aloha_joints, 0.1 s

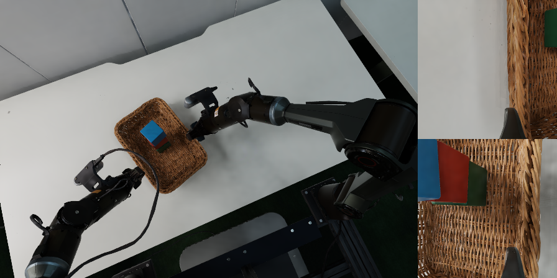R joints 33 110 -64 36 25 -11, 338 -26 111, 21 47 -85, 26 -87 -42, 51. L joints -8 82 -33 -42 27 9, 267 202 132, 31 -36 -88, 21 -88 43, 52. Camera 146 20 768, 22 -9 -97, -39 -92 0
[-0.141, 1.440, -0.568, -0.731, 0.472, 0.165, 0.53, 0.578, 1.925, -1.118, 0.622, 0.441, -0.197, 0.52]

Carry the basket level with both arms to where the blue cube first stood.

[-0.148, 1.488, -0.578, -0.757, 0.449, 0.171, 0.51, 0.578, 1.925, -1.118, 0.622, 0.441, -0.197, 0.51]
